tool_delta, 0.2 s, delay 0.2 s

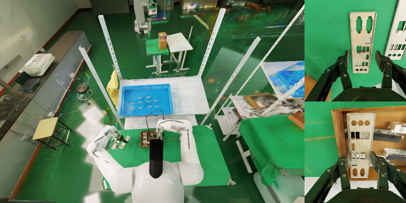R 28 1311 533, -2 99 14, -100 -1 -4, 46. L -358 1352 505, 7 99 13, -87 -1 50, 58. Camera 1373, -2 78 62, 100 3 0

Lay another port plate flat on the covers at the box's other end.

R501499510500500500454 L501499508500500500501
